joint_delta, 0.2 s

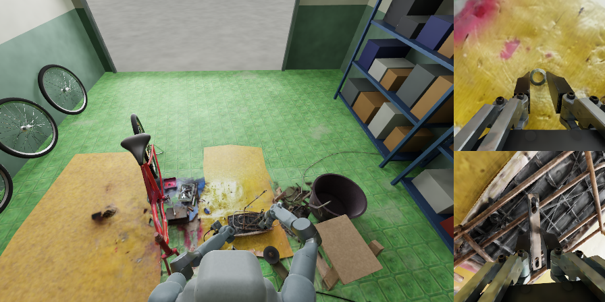R joints 3 62 -94 42 -16 30 -14, 567 -236 66, 17 29 -94, 50 80 34, 14. L joints 32 -86 31 -47 -95 -7 -63, 509 99 12, 33 30 -90, 67 -74 0, 21. Camera -42 2 1548, 67 0 -74, -1 -100 -1

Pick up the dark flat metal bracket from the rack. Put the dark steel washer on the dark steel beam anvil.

R524472502549512489479486 L500514499468498503479479
